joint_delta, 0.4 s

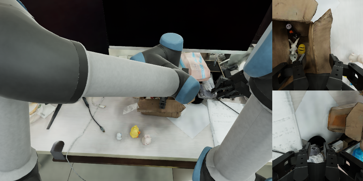R joints -220 -94 134 -130 -58 161, 456 -337 150, 33 40 -85, 25 83 49, 30. L joints -236 -71 103 -122 -90 50, 434 -93 133, 0 0 -100, -96 27 0, 50. Camera -109 49 720, 72 -3 -69, -4 -100 0

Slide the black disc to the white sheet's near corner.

R473647587203628779492 L500489496519503495459
